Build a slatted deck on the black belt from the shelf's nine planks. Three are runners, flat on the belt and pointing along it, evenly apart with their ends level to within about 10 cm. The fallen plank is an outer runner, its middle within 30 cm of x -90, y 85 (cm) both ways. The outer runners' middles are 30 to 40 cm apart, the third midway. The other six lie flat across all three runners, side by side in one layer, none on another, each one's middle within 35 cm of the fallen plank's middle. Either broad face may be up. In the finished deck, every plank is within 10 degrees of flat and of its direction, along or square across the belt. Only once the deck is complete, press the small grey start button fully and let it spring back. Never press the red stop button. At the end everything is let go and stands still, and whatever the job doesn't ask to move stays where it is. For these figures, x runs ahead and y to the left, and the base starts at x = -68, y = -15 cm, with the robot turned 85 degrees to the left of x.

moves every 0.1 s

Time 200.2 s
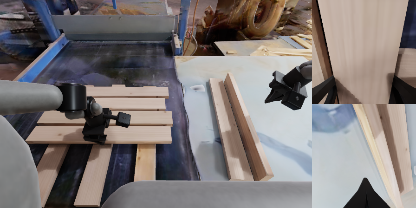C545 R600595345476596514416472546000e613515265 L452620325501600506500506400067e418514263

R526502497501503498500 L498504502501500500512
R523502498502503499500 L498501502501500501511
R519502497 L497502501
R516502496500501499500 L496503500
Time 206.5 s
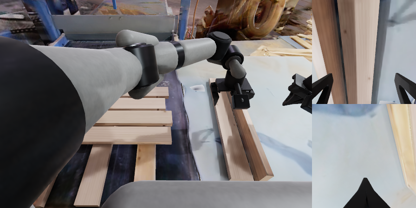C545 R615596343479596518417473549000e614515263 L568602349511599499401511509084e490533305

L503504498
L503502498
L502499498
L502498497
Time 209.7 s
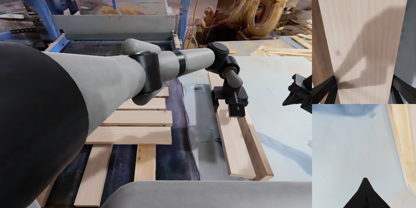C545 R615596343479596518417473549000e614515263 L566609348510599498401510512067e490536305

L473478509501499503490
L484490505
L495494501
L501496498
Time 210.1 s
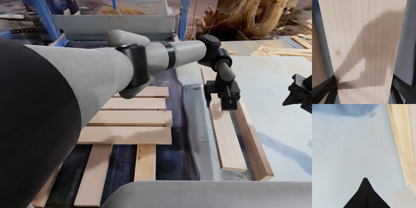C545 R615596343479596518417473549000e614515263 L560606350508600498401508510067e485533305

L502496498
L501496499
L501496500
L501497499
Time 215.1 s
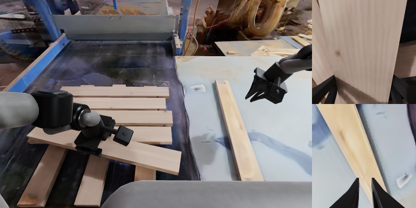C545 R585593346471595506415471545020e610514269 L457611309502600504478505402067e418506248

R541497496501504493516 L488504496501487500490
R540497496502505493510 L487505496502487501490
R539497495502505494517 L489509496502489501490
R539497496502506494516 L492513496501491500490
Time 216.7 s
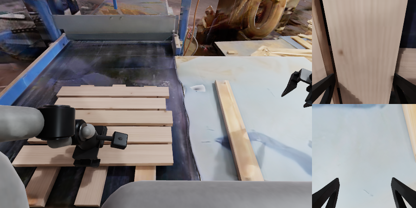C545 R621591343492599515419485557070e613512262 L452619306500600507501507400077e417509251

R509499498 L498501501
R506499499
R503500500
R502499501
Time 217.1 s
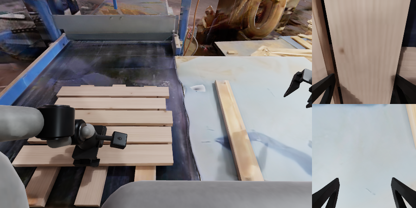C545 R623591342493599515420485558070e613512261 L451620307500600507501507400077e417509251

R502499500
hold
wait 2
L500483500
L501466500
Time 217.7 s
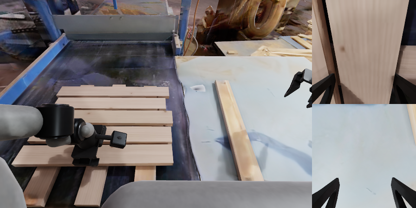C545 R623591342493599515420485558070e613512261 L451617307500600507501507400077e417508251

L514465506501506500500
L527476510501511500500
L533484509500513500500
L537488510500514500500
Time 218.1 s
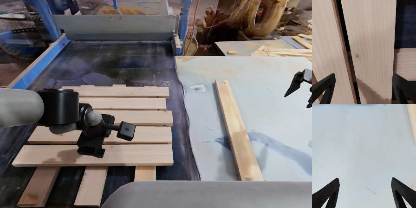C545 R623591342493599515420485558070e613512261 L460608310501600507489507401077e419505251

L537491512500514500500
L538493510499514500500
L537494510499515500500
L536494510500515500500e514496528
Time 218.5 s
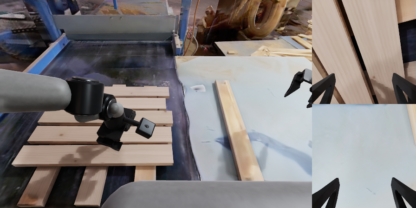C545 R623591342493599515420485558070e613512261 L475606314503600505470506405077e422506261

L536494511500514500500e515496527
L534494512500513501500
L536495510500514500500
L535495510500514500500
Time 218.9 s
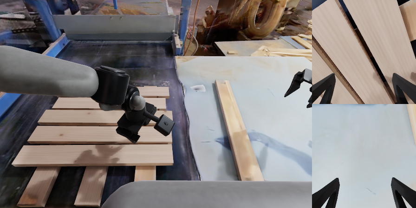C545 R623591342493599515420485558070e613512261 L489604319504600505453506412077e428506271

L534496510500514500505
L534496511500514500505
L535496510500514500500
L534496510500514500500
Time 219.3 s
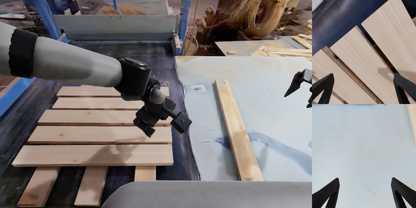C545 R623591342493599515420485558070e613512261 L502602323505600504437507423081e434507280

L535495510500514500500
L534495510500514501500
L535496510500514501500
L536496510500514500500
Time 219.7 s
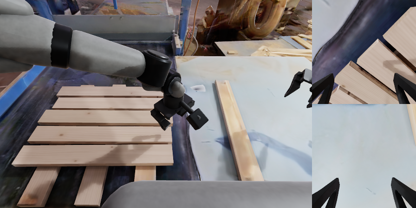C545 R623591342493599515420485558070e613512261 L514601327506600503425506434081e440509287

L535496510500513500500
L534496510500513500500
L535496510500514500500
L535495510500514500500
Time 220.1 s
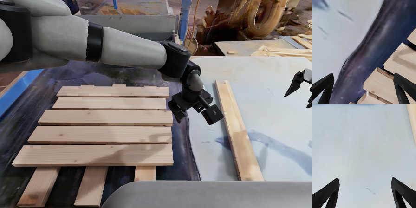C545 R623591342493599515420485558070e613512261 L530599332507600502413507451081e450513295

L534495509501514500500
L535496510501514500500
L534496510500513500500
L535496509500513499505
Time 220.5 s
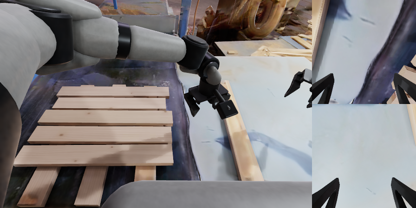C545 R623591342493599515420485558070e613512261 L543598337509600501406508468081e461518300

L535496509501514499505
L535496509501514500500
L535496509501513500500
L536496509501513500500
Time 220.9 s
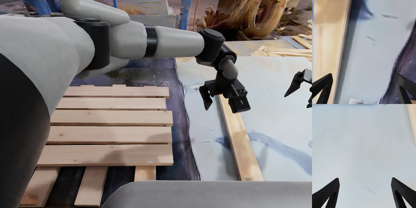C545 R623591342493599515420485558070e613512261 L557596341510600500401510487084e473522304

L535496508500513500500
L534499508500513500500
L531503506501512500500
L526505504501510500500
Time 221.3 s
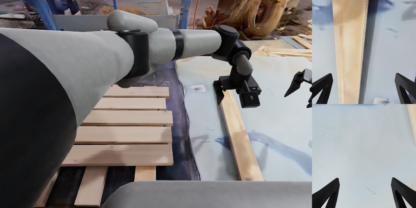C545 R623591342493599515420485558070e613512261 L569596345511599499401511503084e487527304

L521503502500508500500
L513501501500504500500
L506505500
L503508501
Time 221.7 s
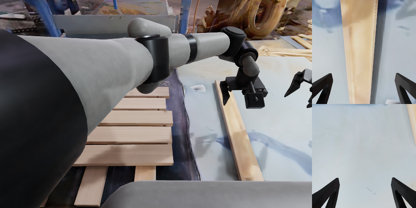C545 R623591342493599515420485558070e613512261 L574598345510599499401510509084e495529303

L501509502
L502507501500501500500
L503506500
L503506501
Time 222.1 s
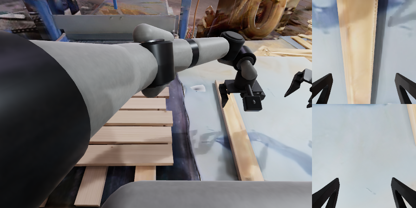C545 R623591342493599515420485558070e613512261 L574602346510599498401510509084e497531303

L503506501
L502505501501501500500
L502502500
hold
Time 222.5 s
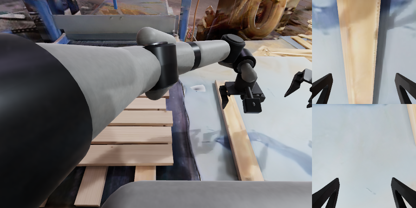C545 R623591342493599515420485558070e613512261 L575603346510599499401510510084e498531303

hold
hold
L499500501
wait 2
L502511501
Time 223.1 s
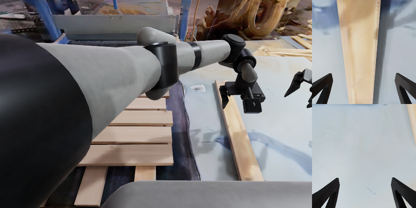C545 R623591342493599515420485558070e613512261 L575604346510600499401510510084e499532302

L504523502
L507529498
L510527496
L511525495
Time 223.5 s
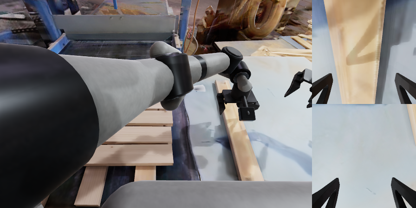C545 R623591342493599515420485558070e613512261 L576615347509600500401509510084e504537301

L509524494
L507518494e502520500
L505512495e497520502
L503506497
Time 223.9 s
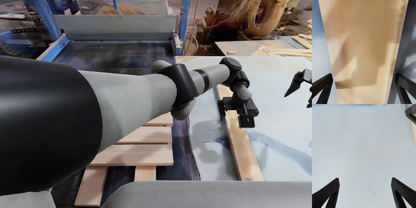C545 R623591342493599515420485558070e613512261 L579622346510599499401510510085e506543300

L501502499
L500502500500501500460
L500501500500500500460e497506501
L501501499499500499460e497506501
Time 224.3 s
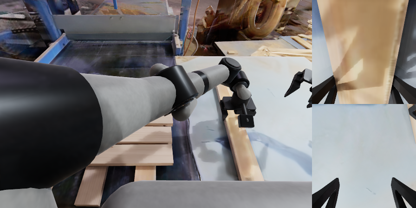C545 R623591342493599515420485558070e613512261 L579622346510599499401510511067e506544300

L501501498499500499460
L499501499499500500460
L499500499500500500460
L496488500
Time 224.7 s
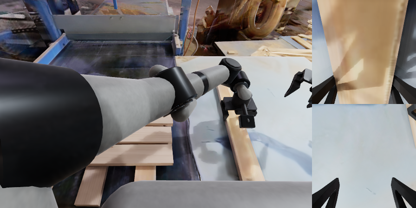C545 R623591342493599515420485558070e613512261 L580621345511599498401511511067e505544301

L491476501
L480464508501499502490
L475457510502499503490
L474466509503500503490
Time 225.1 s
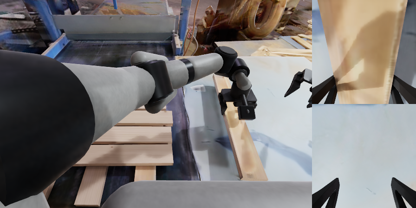C545 R623591342493599515420485558070e613512261 L573610345509600497401510511067e495541304

L475476508502500503490
L485488505
L495492504
L501495501
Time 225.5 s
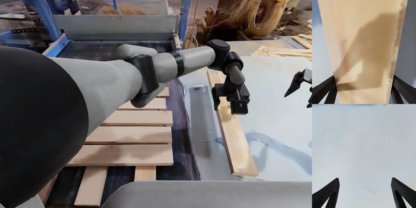C545 R623591342493599515420485558070e613512261 L567607347506600498401507510067e489539305

L503494500
L503494500
L503494500
L503495500
L502497501
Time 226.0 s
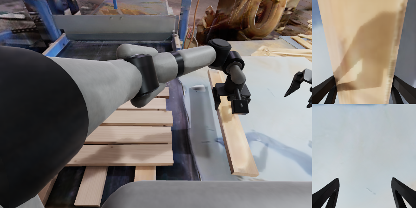C545 R623591342493599515420485558070e613512261 L567606347506600498401506510067e489539305

L502497501
L501498500
hold
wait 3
L489500495500497500490
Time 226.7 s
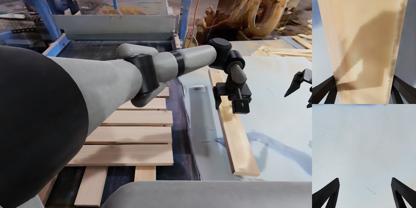C545 R623591342493599515420485558070e613512261 L568605346507600499401507510067e487539305

L479500489500494500490
L467502486500491500490
L459504490499488501490
L458503488499489501490e456485496
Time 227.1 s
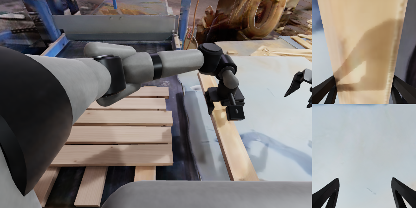C545 R623591342493599515420485558070e613512261 L557605340507600499400507499067e472538305

L474502494499493501490e475486497
L477499494500493500490
L473499489500491499490
L464501484499490500490
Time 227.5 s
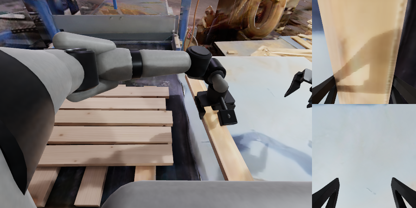C545 R623591342493599515420485558070e613512261 L547605335507600499401507489067e461534303

L472503493499492501490
L475501493500492500490
L473499489500491499490
L466501482499490500490
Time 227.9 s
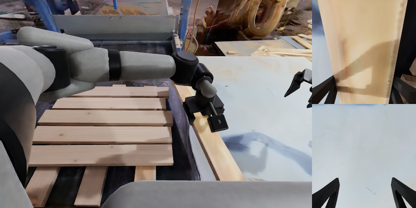C545 R623591342493599515420485558070e613512261 L537605330507600499403507478067e451530300

L473503493499492501490
L475501493499493500490
L472499489500491499490
L465500483499489499490
